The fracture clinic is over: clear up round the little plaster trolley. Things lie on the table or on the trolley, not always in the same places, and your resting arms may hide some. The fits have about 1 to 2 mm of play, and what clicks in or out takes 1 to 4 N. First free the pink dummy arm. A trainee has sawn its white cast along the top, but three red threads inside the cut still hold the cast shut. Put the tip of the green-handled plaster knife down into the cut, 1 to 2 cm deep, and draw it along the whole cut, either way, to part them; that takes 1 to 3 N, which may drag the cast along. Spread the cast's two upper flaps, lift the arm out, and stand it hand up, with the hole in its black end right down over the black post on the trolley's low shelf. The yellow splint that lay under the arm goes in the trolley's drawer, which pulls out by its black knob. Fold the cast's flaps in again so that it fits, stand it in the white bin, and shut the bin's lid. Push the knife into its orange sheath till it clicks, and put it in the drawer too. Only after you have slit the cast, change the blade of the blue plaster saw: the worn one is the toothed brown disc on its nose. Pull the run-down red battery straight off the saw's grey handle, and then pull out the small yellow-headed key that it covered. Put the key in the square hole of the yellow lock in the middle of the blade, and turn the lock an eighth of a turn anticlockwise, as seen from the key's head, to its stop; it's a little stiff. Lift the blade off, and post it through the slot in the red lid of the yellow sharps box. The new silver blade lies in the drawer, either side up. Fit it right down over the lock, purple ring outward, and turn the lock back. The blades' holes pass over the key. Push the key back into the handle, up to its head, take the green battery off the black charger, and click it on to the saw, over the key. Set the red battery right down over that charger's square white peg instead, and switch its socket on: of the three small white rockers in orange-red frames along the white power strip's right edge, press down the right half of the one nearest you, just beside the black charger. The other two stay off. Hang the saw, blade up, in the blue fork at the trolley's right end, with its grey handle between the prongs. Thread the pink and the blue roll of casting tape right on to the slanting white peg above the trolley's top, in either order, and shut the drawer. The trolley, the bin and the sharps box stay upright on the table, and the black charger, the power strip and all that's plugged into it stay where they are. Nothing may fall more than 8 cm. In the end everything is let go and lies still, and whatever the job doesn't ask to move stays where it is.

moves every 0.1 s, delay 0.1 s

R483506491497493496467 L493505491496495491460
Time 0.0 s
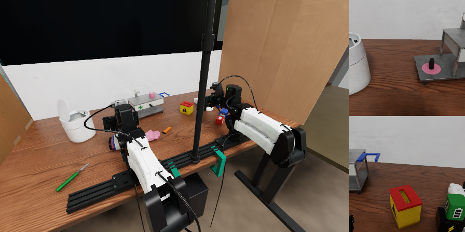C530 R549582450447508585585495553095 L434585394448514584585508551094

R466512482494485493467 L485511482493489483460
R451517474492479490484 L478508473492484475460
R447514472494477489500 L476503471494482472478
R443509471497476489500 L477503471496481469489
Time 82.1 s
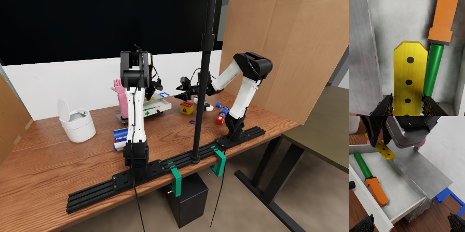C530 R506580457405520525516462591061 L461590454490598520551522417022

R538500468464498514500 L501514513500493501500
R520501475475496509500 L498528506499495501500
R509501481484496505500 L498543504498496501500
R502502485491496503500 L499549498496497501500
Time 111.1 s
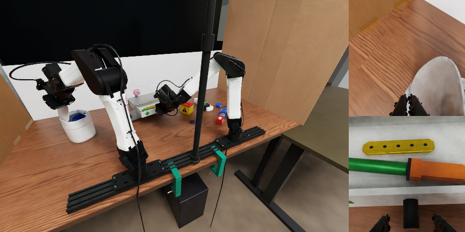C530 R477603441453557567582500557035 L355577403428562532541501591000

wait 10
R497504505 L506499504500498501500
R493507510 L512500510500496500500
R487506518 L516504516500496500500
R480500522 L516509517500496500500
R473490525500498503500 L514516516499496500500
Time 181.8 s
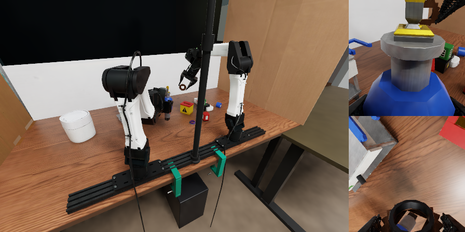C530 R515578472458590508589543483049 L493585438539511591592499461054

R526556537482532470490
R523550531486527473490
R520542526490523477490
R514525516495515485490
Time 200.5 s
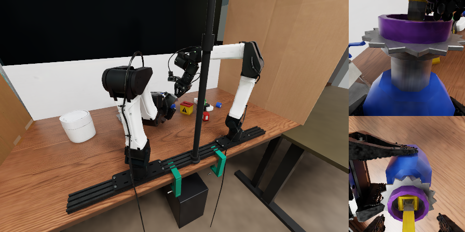C530 R505578432457590495538523590043 L497592435538522590581540456054

R499485504503499503500
R500485504503499503500
R500488504502499503500
R501493502
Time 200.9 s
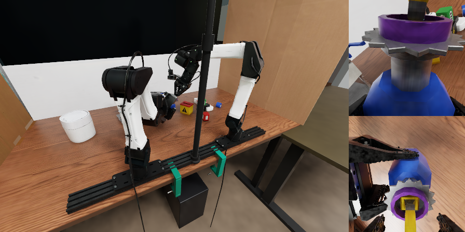C530 R504576433456590496537522590043 L497592435538522590581540456054

R500495500
R500496499
R500497499
hold
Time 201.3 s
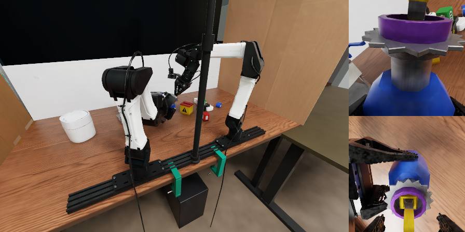C530 R504574433455589496536522591043 L497592435538522590581540456054

hold
hold
hold
R500500500500500500460
R500500500500500500460
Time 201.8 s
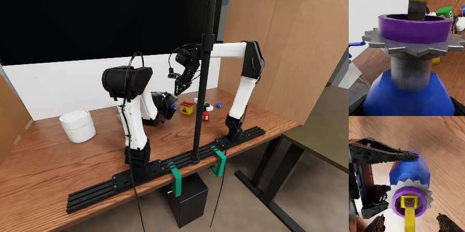C530 R504574433454589497536522591031 L497592435538522590581540456054

R500500500500500500482
R500500500501500500494
R500500500501500500494
R500500500501500500494
R500500499491518499494
R499501498482535498494
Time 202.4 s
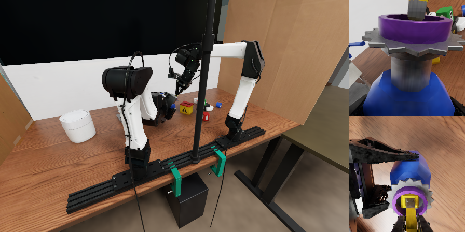C530 R504574433454589496537523590008 L497592435538521590581540456054

R499501498475550497494
R499501499471558496494
R499500499470562496494
R499500500469564496494
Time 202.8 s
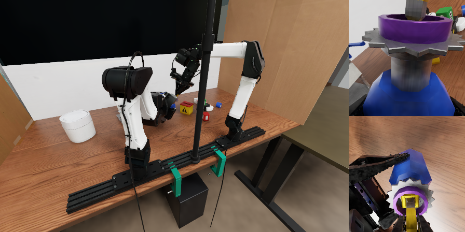C530 R504574433455589497571538559008 L497592435538521590581540456054

R498500500477547497494
R498500500486529498494
R498501501498505499494
R497501502507490500494 L498500501
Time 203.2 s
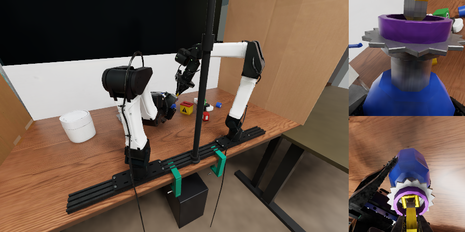C530 R505574433457590496588543518008 L498592435540521589580539455054

R497501502507489500494 L498500501
R497501502506491500494 L498500502
R497501502504495500494 L498500501
R497501501503497499493 L498500501
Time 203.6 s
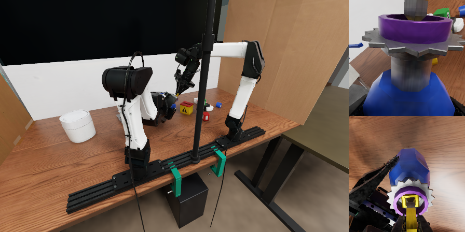C530 R505574433457590497587542526008 L498592435540521589580540455054

R497501501
R497501501
R498503501
R498503501
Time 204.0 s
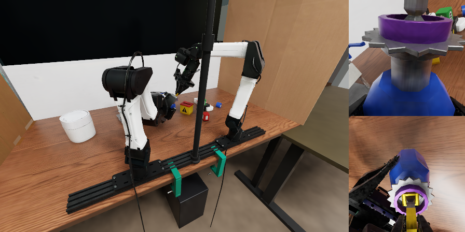C530 R505573433457590498586542529008 L497592435538521590581540456054

R498503501
R498503501
R499503500
hold
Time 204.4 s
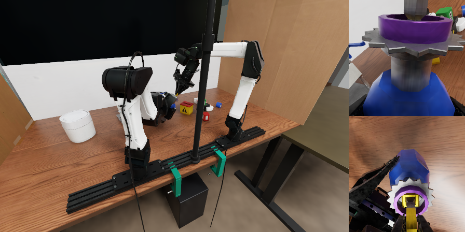C530 R504574433457590498586541529008 L497592435538521590581540456054

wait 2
R501499501
R503496501
R506490501
R508485501
R510479500
R512476501
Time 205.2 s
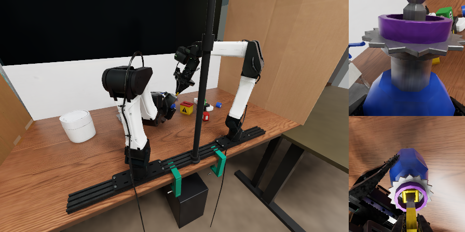C530 R505571433459591498587540530008 L497592435538521590581540456054

R509482502
R506490502
R505495500
R505496499
